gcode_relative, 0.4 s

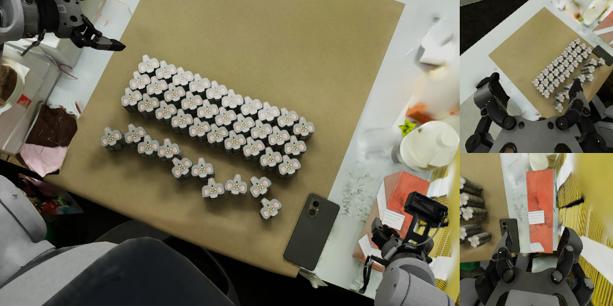R 477 -230 181, 49 17 -86, 32 -95 0, 96. L 355 446 339, 74 -32 -59, -37 -93 3, 121. Camera 228 8 1152, 12 12 -99, 71 -70 0

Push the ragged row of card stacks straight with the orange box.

T1 G91 G1 X4.0 Y1.5 Z-7.8 A0.0 B0.4 C0.3 S95.4
